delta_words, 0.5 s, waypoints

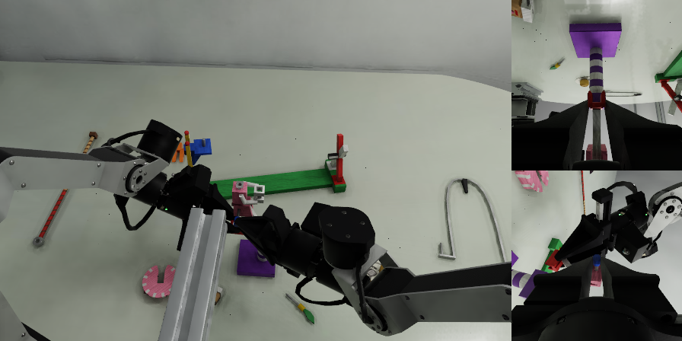R -20 529 359, -79 22 57, -26 -97 0, 9. L -36 590 401, 81 58 -6, 8 -1 100, 18. Camera 708, 0 75 67, 100 0 0

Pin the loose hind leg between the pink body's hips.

R away 2 tipaway 0 close 9 L right 0 tipaway 0 close 18
